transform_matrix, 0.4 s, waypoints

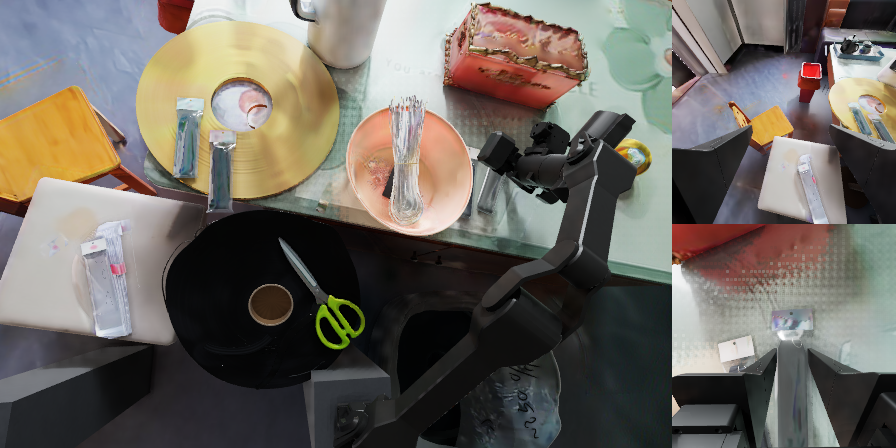R 476 -641 19, 42 -3 -91, -43 -89 -17, 30. L 351 314 287, 78 2 -63, 1 -100 -2, 86. Camera 230 -192 602, 20 -14 -97, -3 -99 14
right matrix: 0.801 -0.426 0.420 0.476 -0.457 -0.889 -0.030 -0.641 0.386 -0.167 -0.907 0.019; gripper: 0.030
left matrix: 0.632 0.011 0.775 0.351 -0.009 -1.000 0.021 0.314 0.775 -0.020 -0.631 0.287; gripper: 0.086

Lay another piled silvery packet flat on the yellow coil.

right matrix: 0.800 -0.430 0.418 0.476 -0.461 -0.887 -0.031 -0.639 0.384 -0.167 -0.908 0.031; gripper: 0.020
left matrix: 0.631 0.012 0.776 0.351 -0.008 -1.000 0.022 0.314 0.776 -0.020 -0.630 0.288
